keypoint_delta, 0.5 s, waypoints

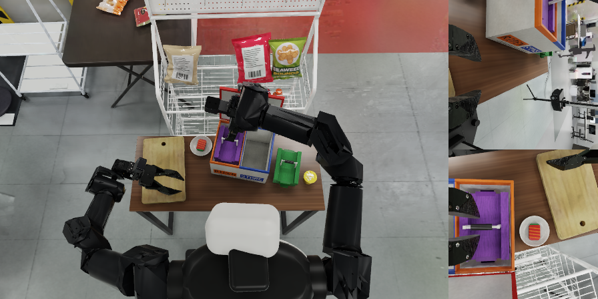R 11 1106 512, -20 98 4, 20 0 98, 27. L -190 1238 347, 89 41 -17, -19 0 -98, 47. Camera 1347, -1 93 38, 100 1 0

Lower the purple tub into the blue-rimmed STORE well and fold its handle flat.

R501539499500500497501499506 L500500500499500495501500504
